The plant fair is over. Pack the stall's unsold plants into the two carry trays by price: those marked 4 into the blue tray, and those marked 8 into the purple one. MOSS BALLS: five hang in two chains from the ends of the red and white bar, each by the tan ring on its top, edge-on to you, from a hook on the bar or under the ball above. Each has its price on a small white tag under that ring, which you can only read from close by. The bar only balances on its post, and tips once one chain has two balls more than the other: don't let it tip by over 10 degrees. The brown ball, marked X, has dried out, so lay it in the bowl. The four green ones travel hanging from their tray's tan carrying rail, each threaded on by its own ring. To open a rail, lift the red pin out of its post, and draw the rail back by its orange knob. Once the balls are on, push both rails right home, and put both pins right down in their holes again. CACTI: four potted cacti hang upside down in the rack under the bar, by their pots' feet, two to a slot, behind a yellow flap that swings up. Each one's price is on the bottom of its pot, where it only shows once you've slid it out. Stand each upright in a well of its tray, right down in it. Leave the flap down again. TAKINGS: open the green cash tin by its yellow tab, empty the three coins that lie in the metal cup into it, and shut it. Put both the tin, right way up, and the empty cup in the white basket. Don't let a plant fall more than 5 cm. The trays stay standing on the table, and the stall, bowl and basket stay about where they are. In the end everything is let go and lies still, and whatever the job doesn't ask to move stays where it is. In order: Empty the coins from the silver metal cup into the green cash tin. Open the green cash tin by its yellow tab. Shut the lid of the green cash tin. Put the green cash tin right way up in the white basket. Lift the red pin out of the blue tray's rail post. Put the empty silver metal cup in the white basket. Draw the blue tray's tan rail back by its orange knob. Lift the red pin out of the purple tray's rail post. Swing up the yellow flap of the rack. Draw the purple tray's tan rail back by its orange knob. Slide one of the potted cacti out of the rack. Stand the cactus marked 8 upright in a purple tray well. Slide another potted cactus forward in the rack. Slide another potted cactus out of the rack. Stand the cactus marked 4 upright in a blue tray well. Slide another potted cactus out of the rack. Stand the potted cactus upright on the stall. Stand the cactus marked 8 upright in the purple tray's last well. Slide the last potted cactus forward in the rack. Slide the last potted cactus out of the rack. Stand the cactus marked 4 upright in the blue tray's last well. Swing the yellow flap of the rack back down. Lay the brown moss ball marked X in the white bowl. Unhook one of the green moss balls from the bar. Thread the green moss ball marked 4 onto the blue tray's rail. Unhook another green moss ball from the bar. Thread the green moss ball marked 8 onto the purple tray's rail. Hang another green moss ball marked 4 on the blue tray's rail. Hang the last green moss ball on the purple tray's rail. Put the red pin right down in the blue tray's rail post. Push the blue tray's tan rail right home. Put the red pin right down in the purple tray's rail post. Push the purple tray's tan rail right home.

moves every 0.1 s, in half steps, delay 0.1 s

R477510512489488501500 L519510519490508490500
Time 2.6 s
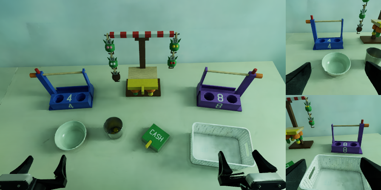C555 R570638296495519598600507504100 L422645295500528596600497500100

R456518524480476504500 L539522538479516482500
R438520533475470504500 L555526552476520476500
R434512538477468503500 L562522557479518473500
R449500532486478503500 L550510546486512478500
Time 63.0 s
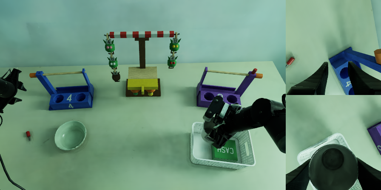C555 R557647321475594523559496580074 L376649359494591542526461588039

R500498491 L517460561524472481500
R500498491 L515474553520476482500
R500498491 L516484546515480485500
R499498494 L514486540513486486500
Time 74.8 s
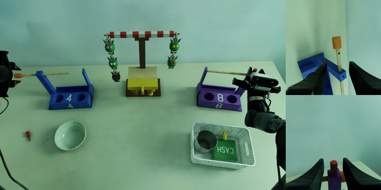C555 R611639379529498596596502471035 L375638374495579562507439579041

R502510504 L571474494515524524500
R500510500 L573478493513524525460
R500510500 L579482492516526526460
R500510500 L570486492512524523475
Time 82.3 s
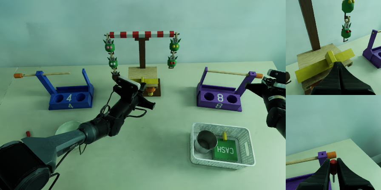C555 R614635362532538587593503465012 L498639364548527584587501450000

R516568441453508518490 L482480509
R518566449453508518490 L481484508
R521562455455508517490 L481486508500496496500
R520562457457506516490 L481484508500496496500
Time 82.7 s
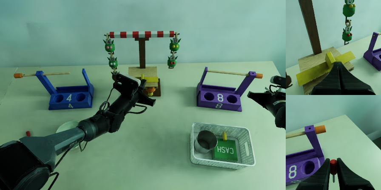C555 R616646352530563572591503459012 L498638365548527584587501450000

R519570458456506519490 L485486506
R518574457452506521490 L488492504
R518574457453508523490
R516572458453508523490 L504502498
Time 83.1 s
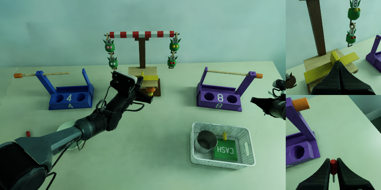C555 R619655345525581553589503455012 L495635366546525585588500452000

R516570458455508522490 L505502497
R516568458453508523490 L505502497
R516566458453508523490 L505502497
R517566455453510523490 L504502498
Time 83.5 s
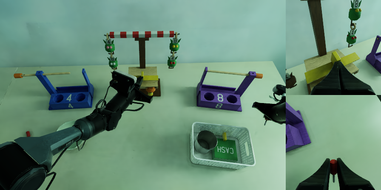C555 R622665340515594531587502450012 L495635366546525585588499453000

R517568455455510522490
R516566458458508520490
R512552467467506515490
R507546476478502510490
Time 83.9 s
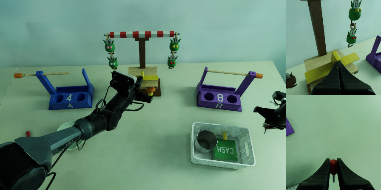C555 R624675334504600508584501446012 L495635366546525585588499453000

R506542481485502506490
R506538486488502504490
R508528489492500502490
R507524492
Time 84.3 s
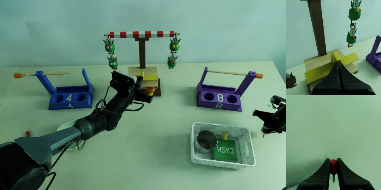C555 R624680332500600501583501445012 L495635366546525585588500452000

R506524494
R506526494
R506528494
R506530494
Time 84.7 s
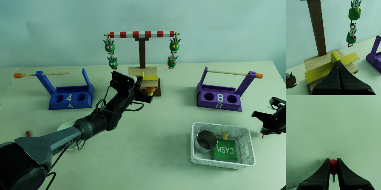C555 R624682332500600500583501444012 L495635366546525585588500452000

R505530493
R504524491
R502518492
R502514492
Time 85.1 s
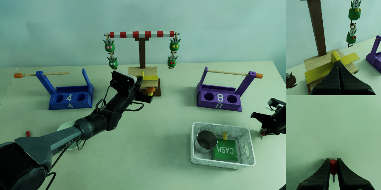C555 R624685332500600500583501444012 L495635366546525585588500452000

R505514493
R502514492
R502514492
R503512494497500499520
R503508496497500499520
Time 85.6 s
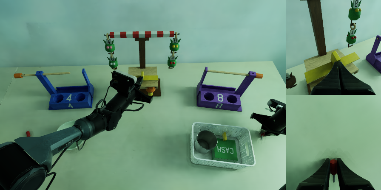C555 R625686332500600500583500445015 L495635366546525585588500452000

R502502499498500501514
hold
hold
hold
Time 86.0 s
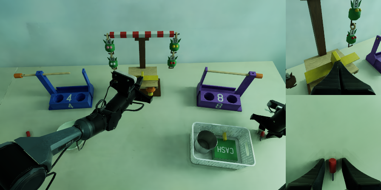C555 R625687331500600499583499445031 L495635366546525585588500452000

hold
hold
hold
hold
hold
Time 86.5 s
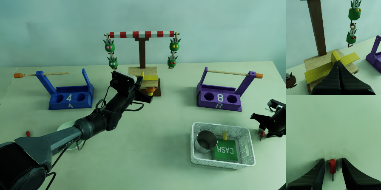C555 R625686332500600499583499445031 L495635366546525585588500452000

hold
R498470501502504499500 L488494477
R497440504504506498500 L475488457
R498416505505508497500 L465484439
R498428508505506497500 L473486453
R496438518511514499500 L464478458510498497500
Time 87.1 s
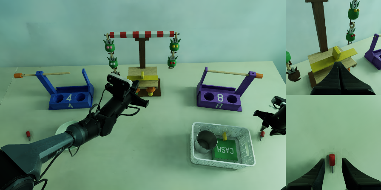C555 R626679332501600500582499443031 L491634360546527585588500452000

R492446527515524499500 L451468458518496495500
R491448530517526498500 L448466462519496492500
R492446536520528499500 L459502483515498494540
R492446540522528499500 L468540504512498498540
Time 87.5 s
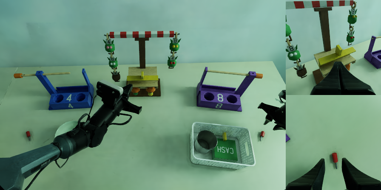C555 R626672335503600506574502433031 L485630354546520587588501453006

R492452536520526499500 L476556510509500500540
R490452537521526500500 L488576516503502501526
R492450540522528499500 L494582519500504500512
R493450542522526499500 L497578520497504499500
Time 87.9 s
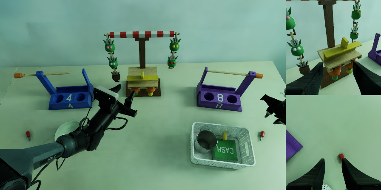C555 R626666339504599513563508422031 L482639356546516587588503453056

R494448544525526500500 L497580520496504497500
R495446546528528501500 L500584521498506496500
R494448544526526502500 L500576521497506495500
R494442548529530503500 L500544513
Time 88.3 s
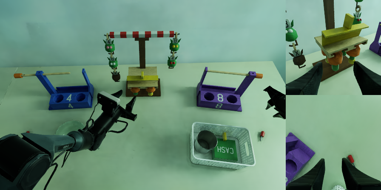C555 R625660344506597522549516414031 L482653359549519585587501450058

R492436554531534506500 L499514507
R492430561534538509500
R490430562535538511500 L499496503
R486432564536538512511
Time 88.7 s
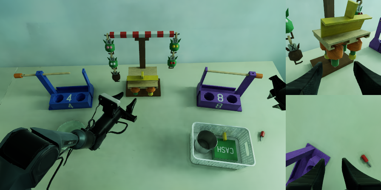C555 R625653351508594533530529409031 L482657360550519584586499449058

R483434566534536513511
R478440566532534517505
R478450561529530516500
R479464554524524515500
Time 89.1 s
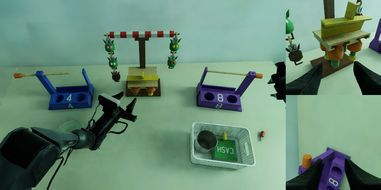C555 R623645360509589545508545411041 L482657360550518585586499449058

R480478547518518513500
R480486540515514510500
R482488534512510510500
R484488529511508508500
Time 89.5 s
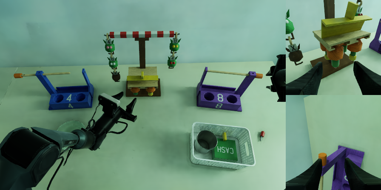C555 R620642366509586551494552415041 L482657360550518585586499449058

R486488528510508506500
R487488527510506506500
R487488527510506506500
R488488524509506504500
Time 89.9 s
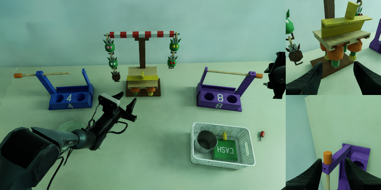C555 R619642369508584553488554417041 L482657360550518585586499449058

R490490519508504502500
R490490515507500501500
R493492513
R494492510
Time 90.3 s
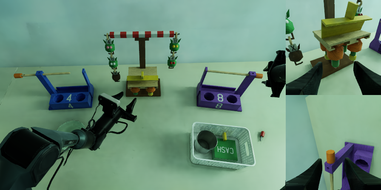C555 R618641371507584554485555418041 L482657360550518585586499449058

R494492510
R494494510
R496494509
R496496505
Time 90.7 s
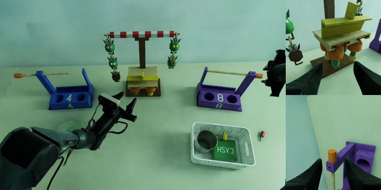C555 R618641372507583556485556419041 L482657360550518585586499449058

hold
hold
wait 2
R500518513 L508504519
R501536527 L516504534500498500500
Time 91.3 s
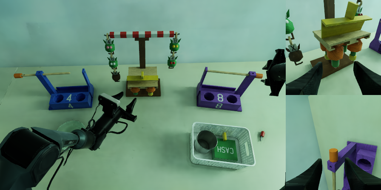C555 R617641372507582556486557419041 L482657361550517585586499449058

R502534524 L514504531
R502536524497502499500 L515508528
R503530523 L513510529
R504528525 L514510531
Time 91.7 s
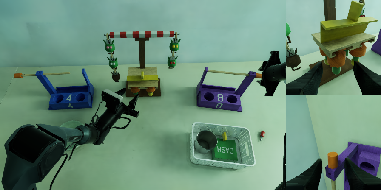C555 R617646376507583556486556419041 L484657366550516585586499449058

R507522517 L510508522
R507514510 L508508519
R506504503 L508508519
R505500502 L508508519
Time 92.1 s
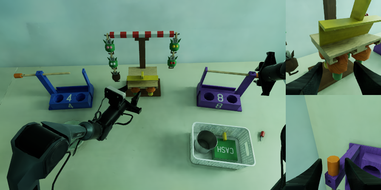C555 R617650379507583556485556419041 L486657370550516585586500449058

R507500501 L507508517498498501500
R506500499 L508506516
R504502500 L508506516
R504502500 L505506513
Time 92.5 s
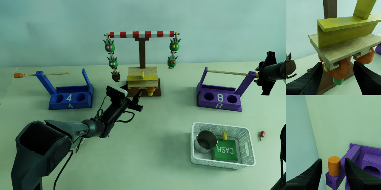C555 R617650379507583556485556419041 L488658373550516585586500449058

L502506508
L500506504
R500500500500500500470 L499504503
R500500500500500500470 L499504503
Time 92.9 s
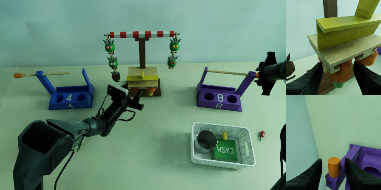C555 R617650379508583556485556419035 L488658374550516585586500449058

R500500500500500500484
R500498500500500500491
R500498500500500500491
R500500500500500500491
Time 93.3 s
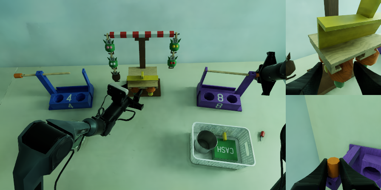C555 R618650379508583556485556418021 L488659374549517585587499450058

L502500499500500500475
L502500499500500500475
L502500499500500500488
L502500499500500500492
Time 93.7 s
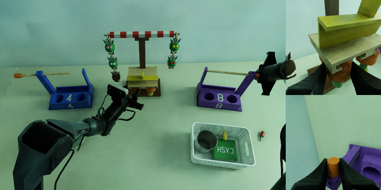C555 R618650379508583556485556418021 L488659374549517585587499450042

L502500499500500500492
L502500499500500500492
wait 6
R516498496 L502502470
R533498494 L502502440
R529498496 L500504441
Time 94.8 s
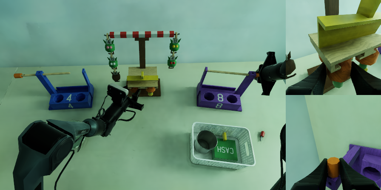C555 R618650379508583556486556418021 L488659372549517586587499451042

R541500492 L500502432
R547498491 L498504424
R539498493 L498504437
R543498491 L499500464
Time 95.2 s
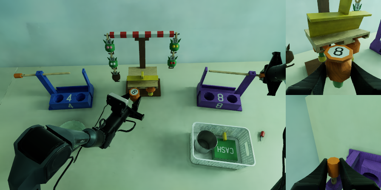C555 R623650378508583555486556418021 L488660361549518585587499450042

R545498492 L496484488
R553498490500498500490 L494468492500492482490
R557498488 L493462488491488471490
R540498490 L493460483486484460490
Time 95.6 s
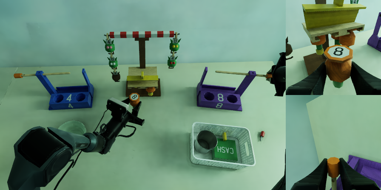C555 R630650378508583556486556418021 L488661358548520585588496452042

R521498493 L492462481484482457490
R509498495 L491468482481482456490
R504498495 L491472482481482456490
R504498495 L491472482481482456490
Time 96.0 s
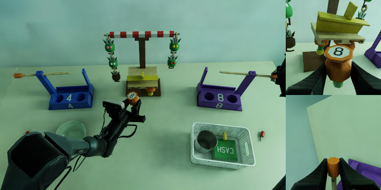C555 R634650377508583556486556418021 L488657356543518588589473462042

R504498495 L491472482484482457490
R504498495502500499522 L491472482484484457490
R503498496500500500522 L492472484483484455490
R501500497500500500513 L492472486483484455490
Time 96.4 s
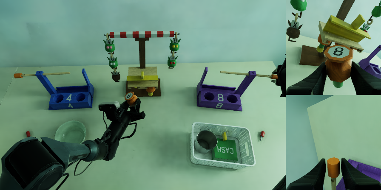C555 R635650377508583556487556418035 L488654353538518591583450475042

L493474488484484454490
R496498500 L496474488485484456490
R496498500 L497472490487484455490
R496500500 L498472492487484455490
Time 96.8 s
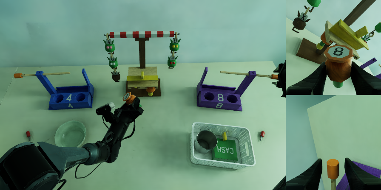C555 R635650377508583556487556418041 L487652351533519592570429489042

R496500500 L500468496488484452490
L502466499490484451490
L504466500490484451490
L506468503491484453490
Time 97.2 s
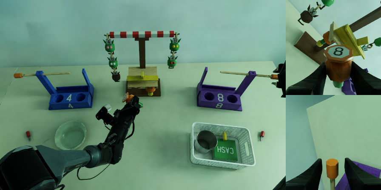C555 R635650376508583556487556418041 L488649351528519594551414502042

L509468504491486453490
L510470506492486455490
L510472506492486455490
L507474505496490466490
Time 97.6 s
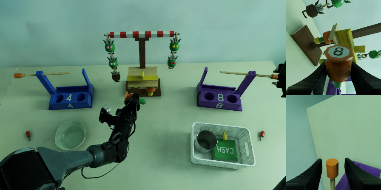C555 R635650376508583556487556418041 L490647351524519595528405512042

L506478506494490467490
L508480507493490465490
L507480505496492471490
L506484503500494482490
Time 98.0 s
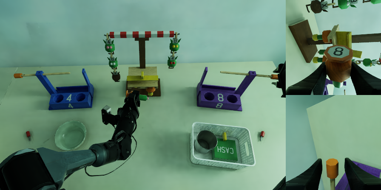C555 R635650376508583556487556418041 L491645352521519596509402518042

L503490501501498493490
L501492502
L501492502
L500492500
